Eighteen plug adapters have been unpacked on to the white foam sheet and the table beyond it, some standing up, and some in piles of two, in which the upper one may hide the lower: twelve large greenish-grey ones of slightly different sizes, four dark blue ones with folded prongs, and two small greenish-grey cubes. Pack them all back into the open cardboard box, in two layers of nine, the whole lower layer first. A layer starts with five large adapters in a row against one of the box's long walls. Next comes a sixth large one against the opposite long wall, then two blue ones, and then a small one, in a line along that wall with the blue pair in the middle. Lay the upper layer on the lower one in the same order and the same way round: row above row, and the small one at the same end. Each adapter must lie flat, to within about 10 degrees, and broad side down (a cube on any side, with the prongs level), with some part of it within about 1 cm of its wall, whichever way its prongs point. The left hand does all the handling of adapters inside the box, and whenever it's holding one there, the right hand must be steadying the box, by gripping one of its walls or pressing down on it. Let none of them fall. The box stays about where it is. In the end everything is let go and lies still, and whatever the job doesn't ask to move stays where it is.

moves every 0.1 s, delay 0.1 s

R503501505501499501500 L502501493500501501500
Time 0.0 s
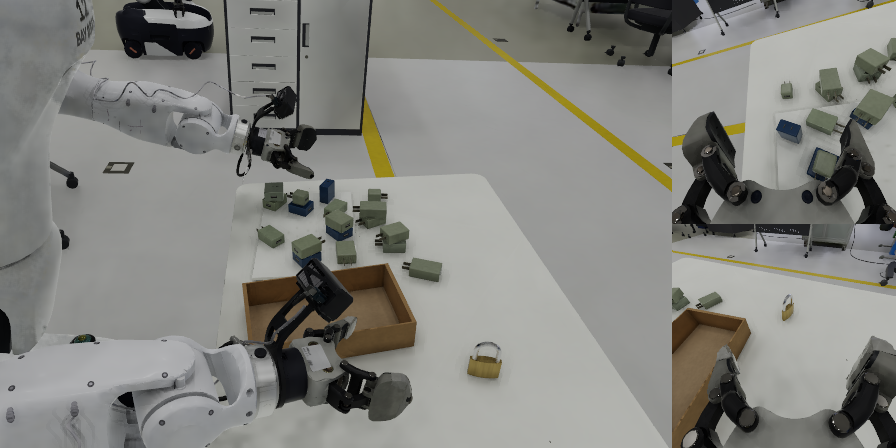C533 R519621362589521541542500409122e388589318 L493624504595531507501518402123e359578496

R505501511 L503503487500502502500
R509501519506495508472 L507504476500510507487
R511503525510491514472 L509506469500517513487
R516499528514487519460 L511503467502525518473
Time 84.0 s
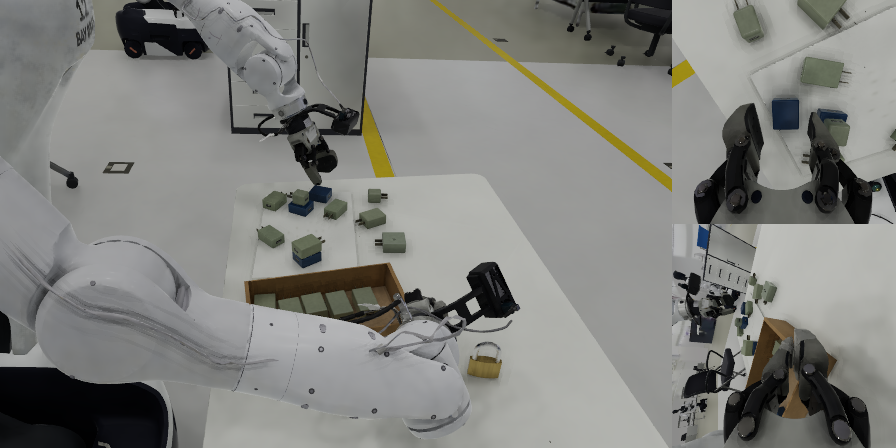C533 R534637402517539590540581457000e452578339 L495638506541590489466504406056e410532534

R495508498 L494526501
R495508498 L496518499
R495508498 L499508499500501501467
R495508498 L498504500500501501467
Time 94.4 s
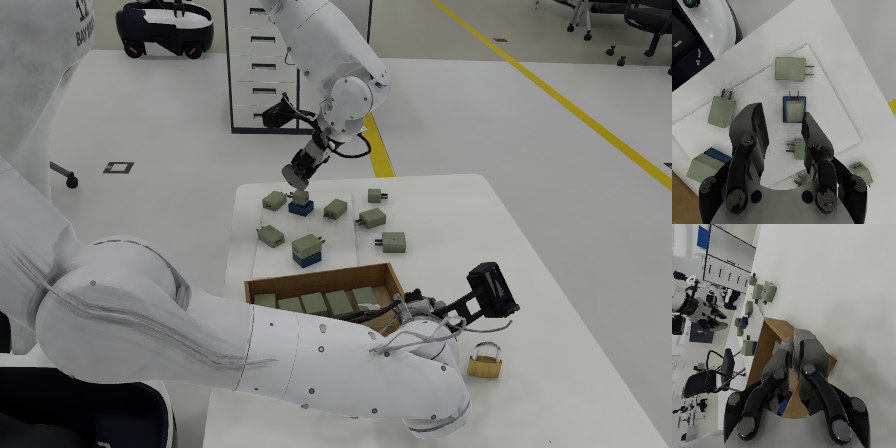C533 R534637402517539590540581457000e452578339 L480630491449584521543504590043e458521487

R495508498 L500497508
R495508498 L500498502
R495508498 L500499499
R495508498
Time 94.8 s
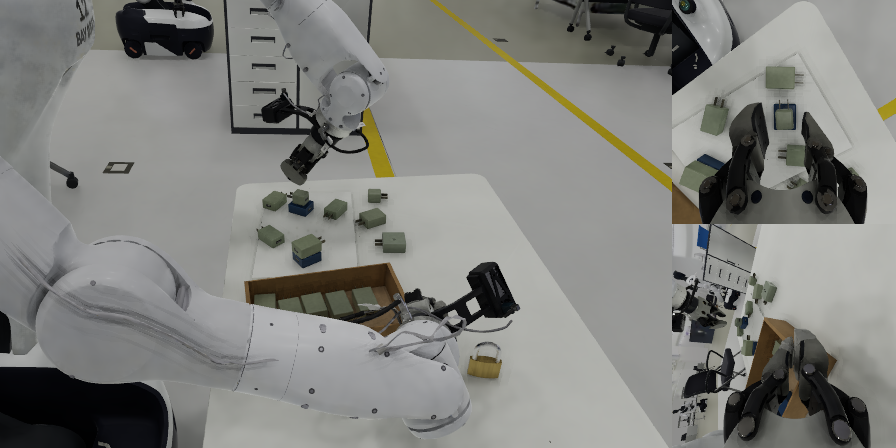C533 R534637402517539590540581457000e452578339 L479629494449583522544503590043e458520487

R495508498
R495508498
R495508498
R495508498
R495508498
R495508498 L500506499
R495508498 L500513499
R495508498 L499523498
R495508498 L499530498
R495508498 L498525498
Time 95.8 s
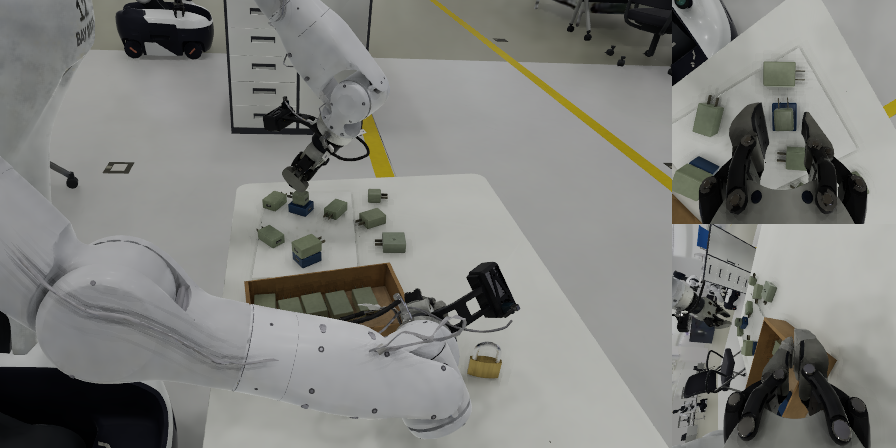C533 R534637402517539590540581457000e452578339 L480635494450584522544503590043e458524485

R495508498 L497518498
R495508498 L499509498500499500469
R495508498 L499504498500499500469
R495508498 L500501499500500500481
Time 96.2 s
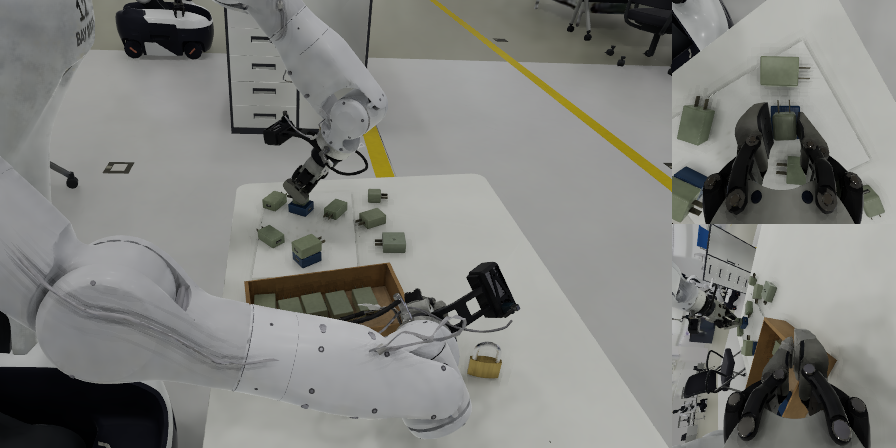C533 R534637402517539590540581457000e452578339 L479641494449583521543503590026e458530484

R495508498 L500501499500500500486
R495508498 L500501499500500500486
R495508498 L500501499500500500486
R495508498
R495508498
R495508498
R495508498
R494508498
R495508498
R495508498
R495508498
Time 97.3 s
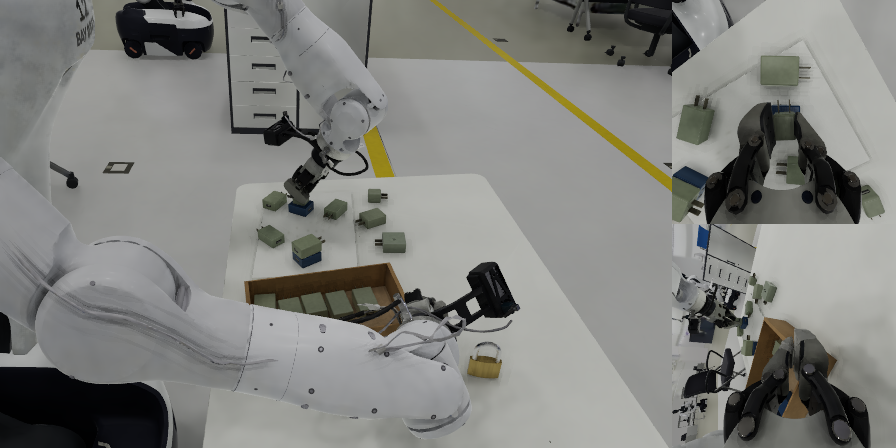C533 R534637402517539590540581457000e452578339 L479641494449583521543503590026e458530484

R495508498 L500493499
R495508498 L500487498
R495508498 L505478490500495499490
R495508498 L508473482500489499490
R495508498 L513479468499480499490
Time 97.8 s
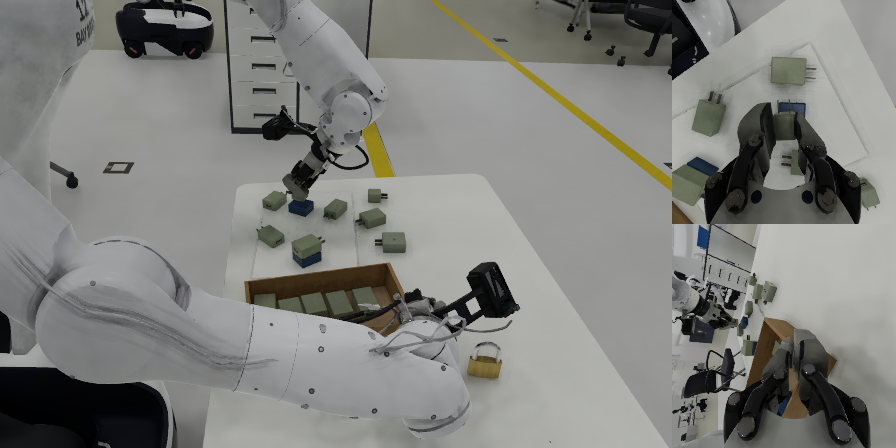C533 R534637402517539590540581457000e452578339 L480634489448583517536504593026e459527484

R495508498 L516488459500472500490
R495508498 L517496453500467500490
R495508498 L516501450500464499490
R495508498 L516502450500464500490
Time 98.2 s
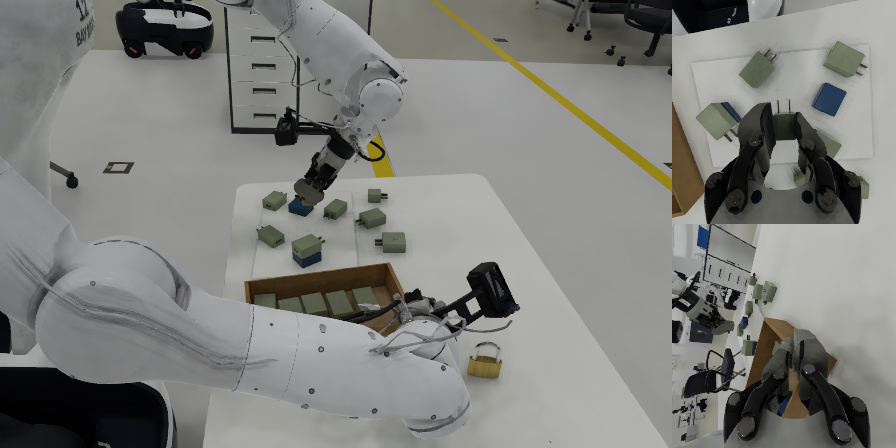C533 R534637402517539590540581457000e452578339 L486631472445584495496503600026e459530482

R495508498 L516501451499464500490
R495508498 L516501451499464500490
R495508498 L515500452499464500490
R495508498 L514500452499464500490
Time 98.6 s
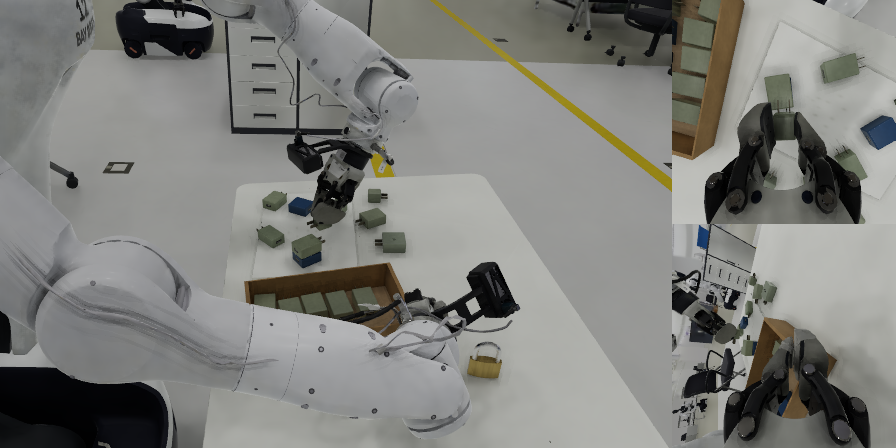C533 R534637402517539590540581457000e452578339 L495632449460584464438504578026e458533483

R495508498 L513497452499464501490
R495508498 L514496452499464501490e495497520
R495508498 L513497451498464501490e495497516
R495508498 L513499452499462501490
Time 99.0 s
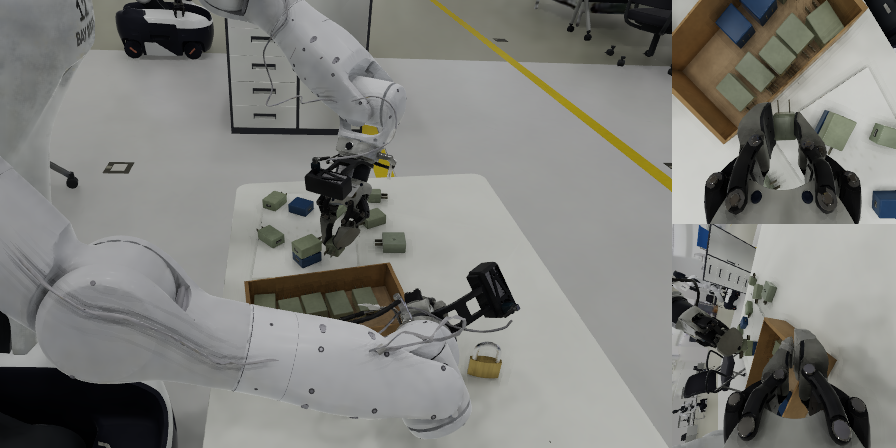C533 R534637402517539590540581457000e452578339 L501632430483584448408504538026e456533489

R495508498 L515498447499459501490
R495508498 L512499448500462503490
R495508498 L509500449500469503490
R495508498 L505500457499484501490
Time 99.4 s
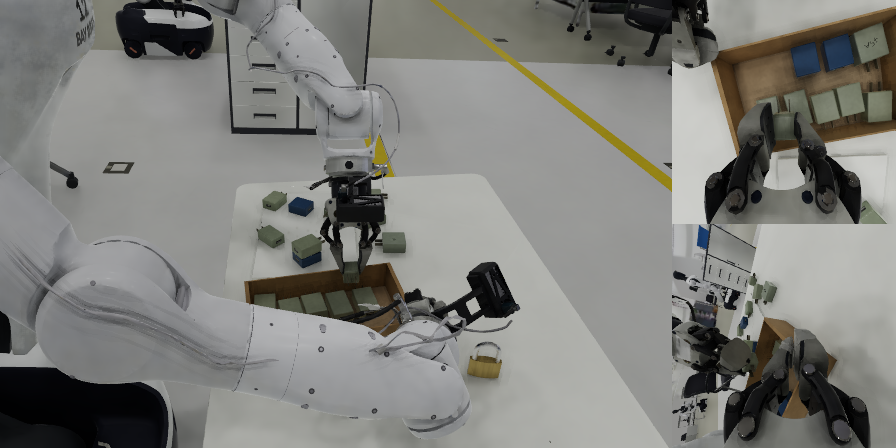C533 R534637402517539590540581457000e452578339 L509631411510584446401504487026e456534489

R495508498 L505500465499492500490
R495508498 L506500476500495500490
R495508498 L505499482
R495508498 L504500491
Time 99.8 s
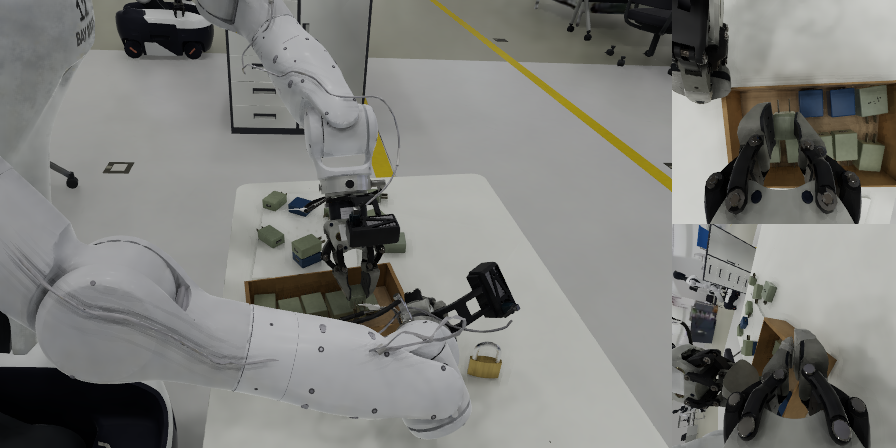C533 R534637402517539590540581457000e452578339 L510631401514584447402504480026e457536484

R495508498 L502500497e499505500
R495508498 Le498504502
R495508498
R495508498
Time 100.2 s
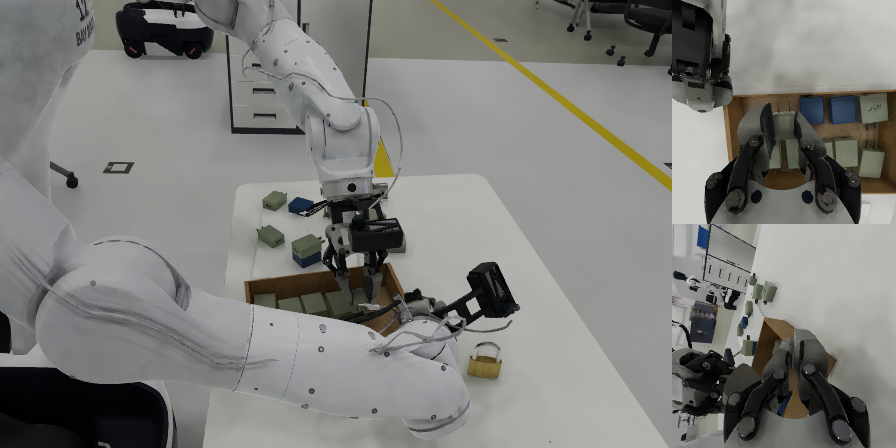C533 R534637402517539590540581457000e452578339 L511631399514583447402504479026e457538482

R495508498
R495508498
R495508498
R495508498
R495508498
R495508498 L502506502
R495508498 L503513503
R495508498 L501527503
R495508498 L499536501
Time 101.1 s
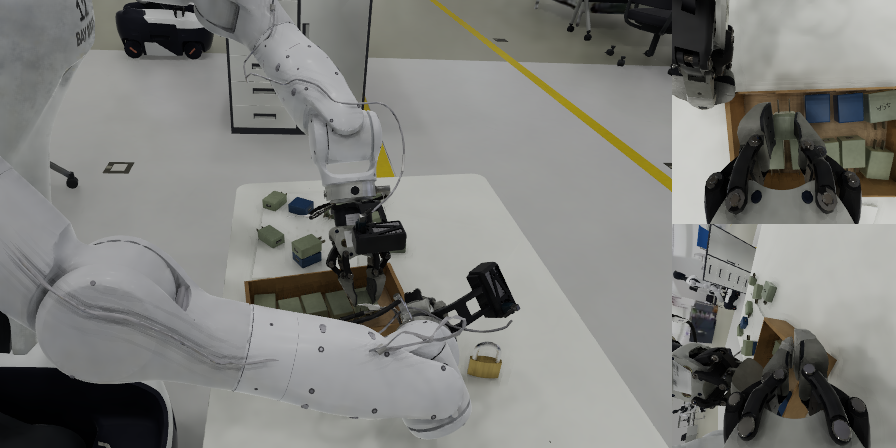C533 R534637402517539590540581457000e452578339 L513635400515583447402504479026e457539481

R495508498 L495532499
R495508498 L492524496
R495508498 L491514494
R495508498 L491508495
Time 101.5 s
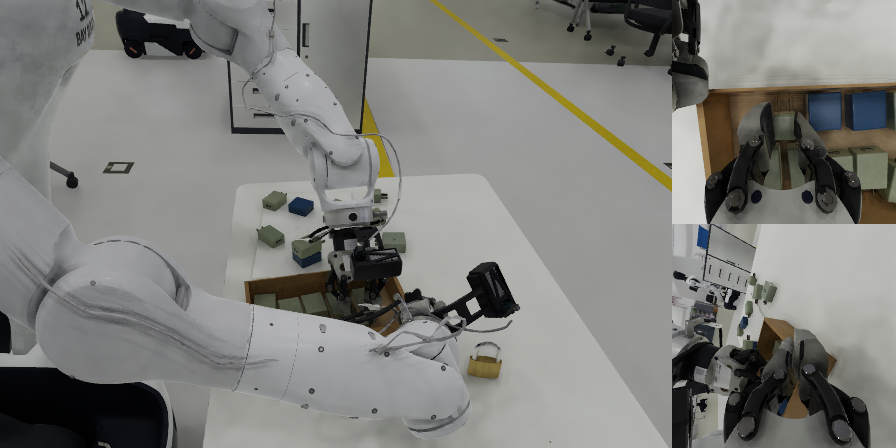C533 R534637402517539590540581457000e452578339 L511646400515584447402504479026e456546477

R495508498 L494503496
R495508498 L497501498
R495508498 L499501500500500500514
R495508498 L499501500500500500505
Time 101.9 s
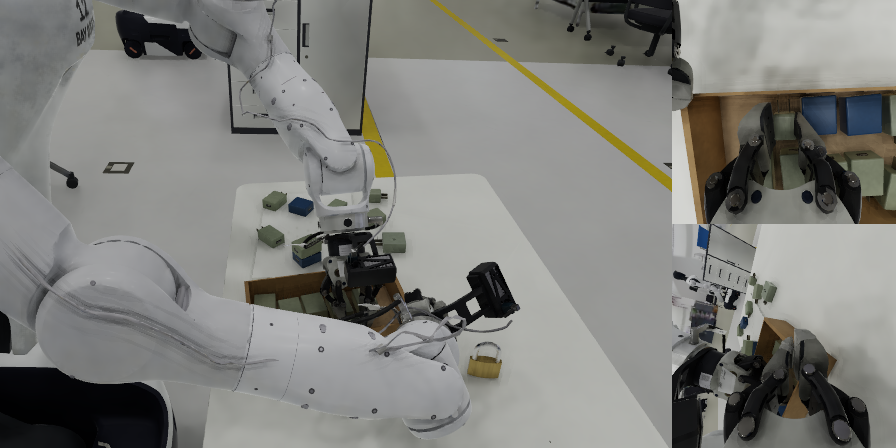C533 R534637402517539590540581457000e452578339 L510646399515583447402504479028e456547476

R495508498
R495508498
R495508498
R495508498
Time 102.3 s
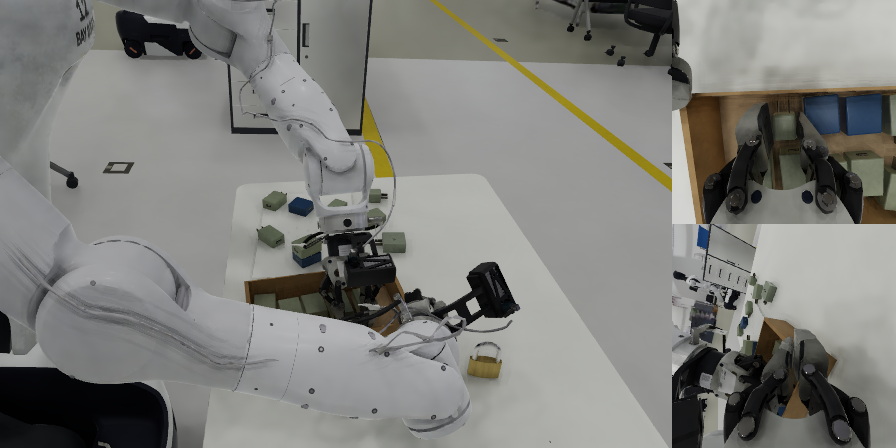C533 R534637402517539590540581457000e452578339 L510647399514583447402504479031e456546477

R495508498
R495508498
R495508498
R495508498
R495508498
R495508498
R495508498
R495508498
R495508498
R495508498 L500494500
R495508498 L499487500
R495508498 L501476499
R495508498 L503469499
R495508498 L503472510501503500500
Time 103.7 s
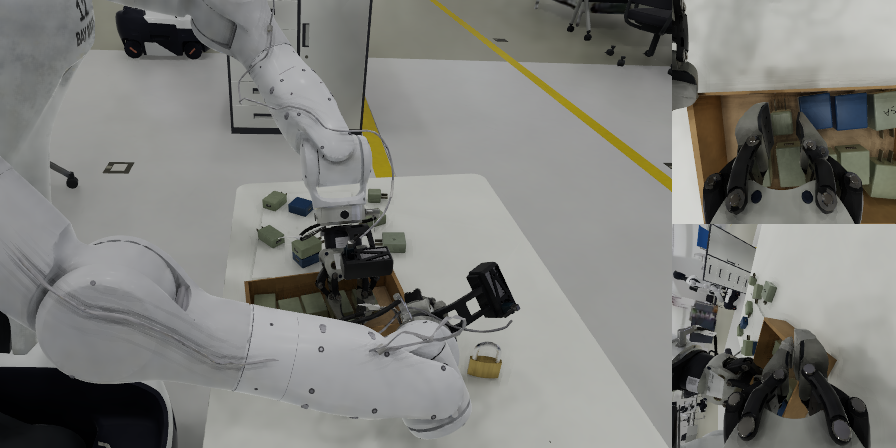C533 R534637402517539590540581457000e452578339 L508640399514584447402503479031e456542481

R495508498 L502478521503505500500
R495508498 L500487541506508500506
R495508498 L498494554507512500506
R495508498 L499498565509513500509e493490527
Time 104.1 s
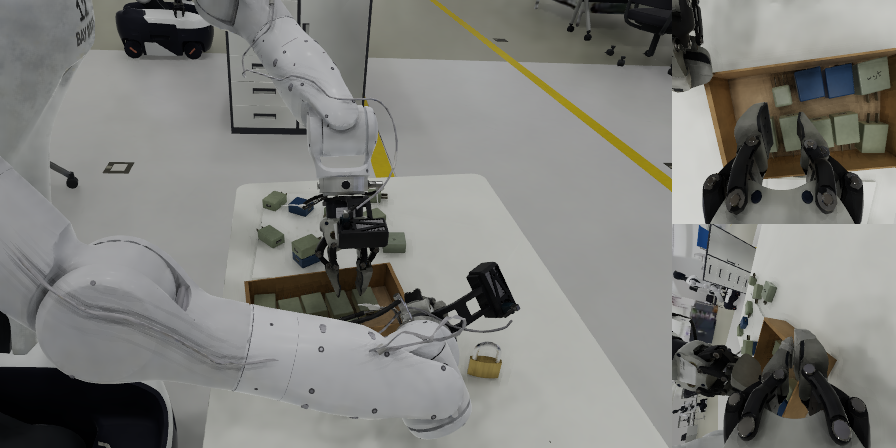C533 R534637402517539590540581457000e452578339 L507635409507587451400503491034e456536487

R495508498 L499499567510514499506e492492526
R495508498 L498499566509515499509
R495508498 L497499566510516499506
R495508498 L498499567511515498508
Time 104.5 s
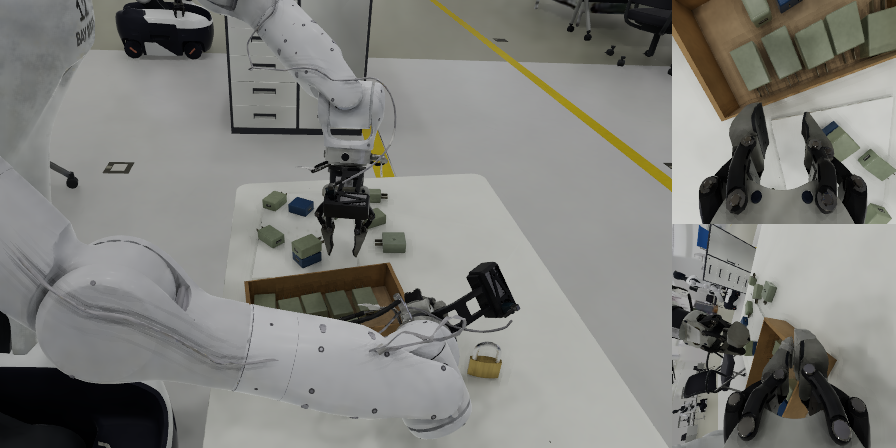C533 R534637402517539590540581457000e452578339 L504635439497594465402503518046e453531497

R495508498 L498499567510515497505
R495508498 L496499566510515497500
R495508498 L495499566510515497500e494480513
R495508498 L496499560508513497500e495479510
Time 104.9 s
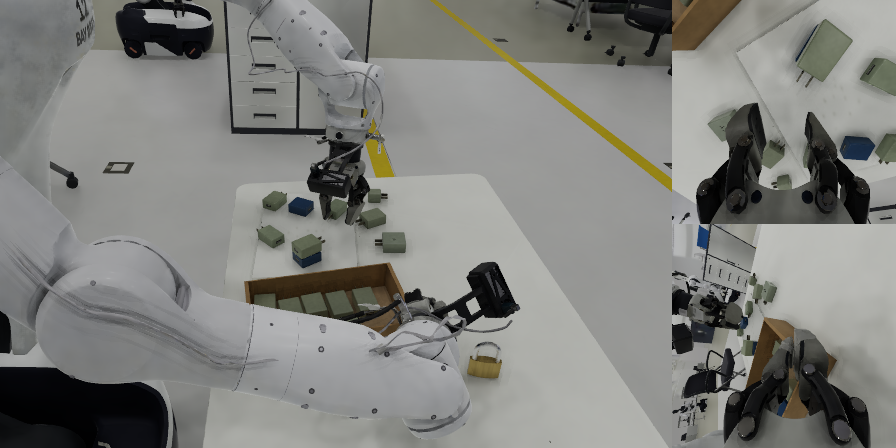C533 R534637402517539590540581457000e452578339 L502636465494598479409503542050e450526504

R495508498 L498498556507511496500
R495508498 L498498544504507497500
R495508498 L498498536502503499500
R495508498 L500498525e500491501
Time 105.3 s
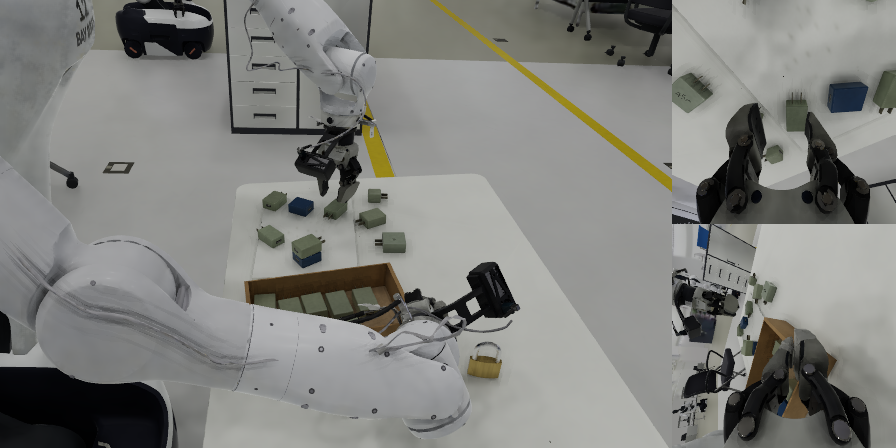C533 R534637402517539590540581457000e452578339 L500636482496599486415503552050e448521507

R495508498 L501498518e502491498
R495508498 L502498509
R495508498 L502498502
R495508498 L502498499
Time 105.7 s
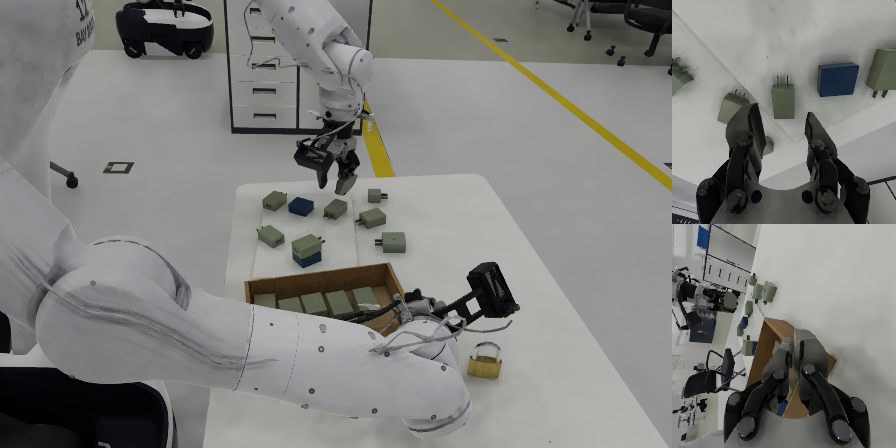C533 R534637402517539590540581457000e452578339 L500636489496599487415503553050e448520507

R495508498 L502498499
R495508498 L501499500
R495508498
R495508498
R495508498
R495508498
R495508498
R495508498 L501506500
R495508498 L501512499
R495508498 L498523498
R495508498 L498531497500501501500
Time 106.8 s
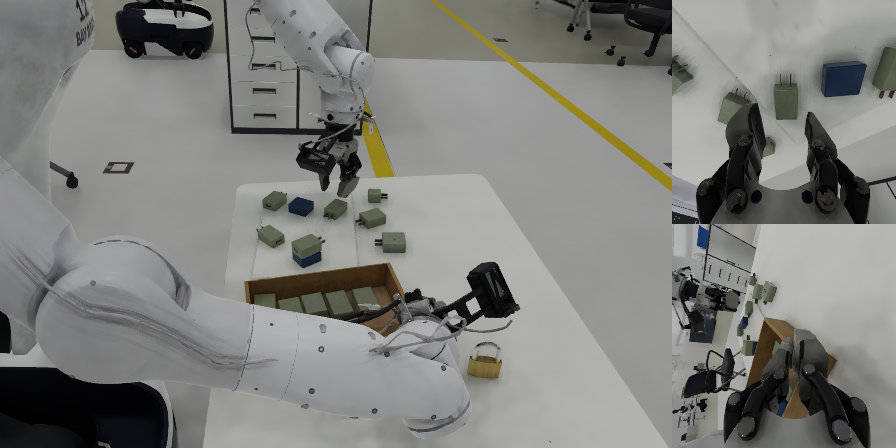C533 R534637402517539590540581457000e452578339 L501640489497599487415504552050e449522506

R495508498 L497526498
R495508498 L497518498
R495508498 L499508499501500500467
R495508498 L499503499500500500467
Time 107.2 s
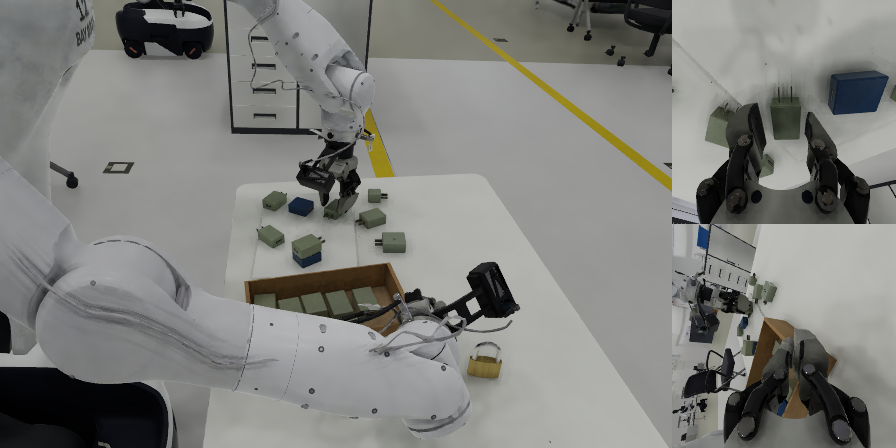C533 R534637402517539590540581457000e452578339 L501647488496599488415503553039e450528503

R495508498 L499501499500500500479
R495508498 L499501499500500500487e502498497
R495508498 L499501499500500500487e502498497
R495508498 L499501499500501500487
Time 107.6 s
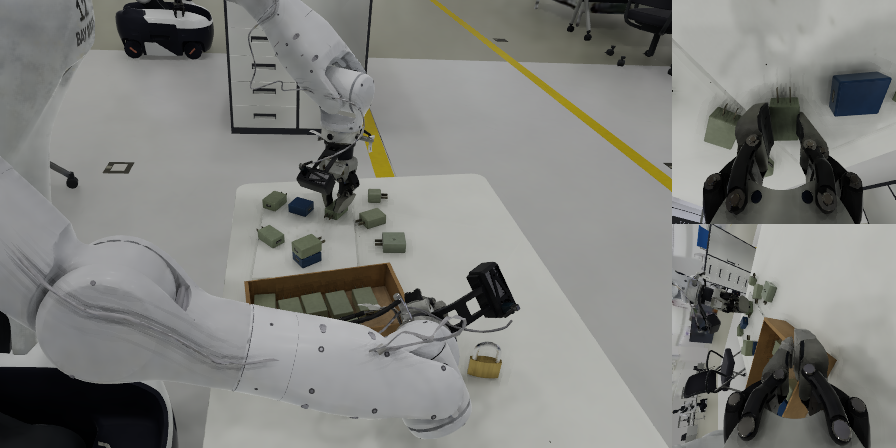C533 R534637402517539590540581457000e452578339 L501647488496599487415504552031e451528503

R495508498
R495508498
R495508498
R495508498
R495508498
R494508498
R494508498
R495508498
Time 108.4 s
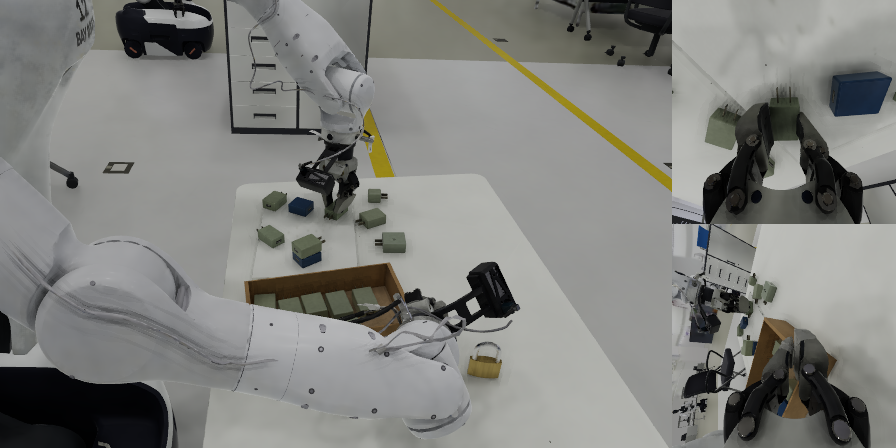C533 R534637402517539590540581457000e452578339 L501647488496599488415504553031e451527503

R495508498
R495508498 L499494500
R495508498 L499487500
R495508498 L498472493500498500490
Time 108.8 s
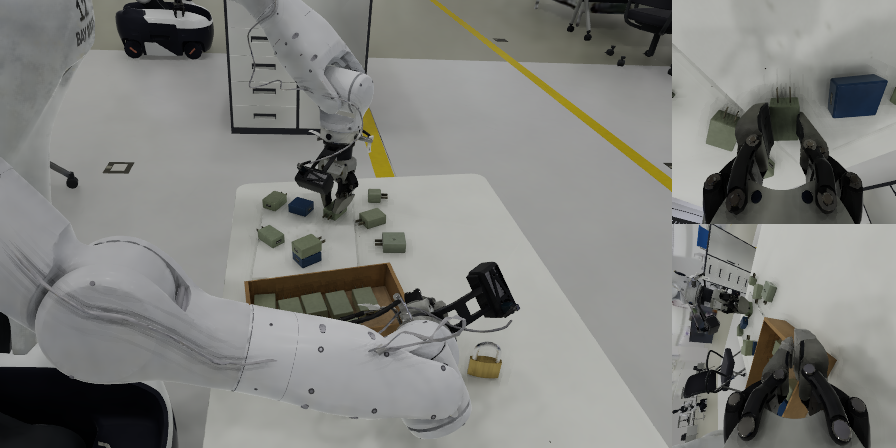C533 R534637402517539590540581457000e452578339 L500646487496599487416503553031e450526503

R495508498 L497462486501496500490
R495508498 L492468464500490499490
R495508498 L487478448499484499490
R495508498 L478488436498482501490e502489496
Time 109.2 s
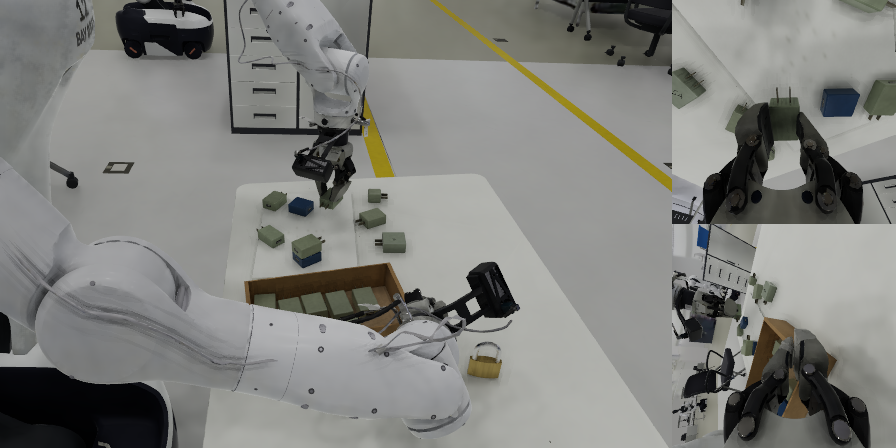C533 R534637402517539590540581457000e452578339 L496635475498599488408503539031e449518506

R495508498 L478494436499482500490e508492488
R495508498 L478496435500483500490
R495508498 L477497434500482501490
R495508498 L477497434500483501490
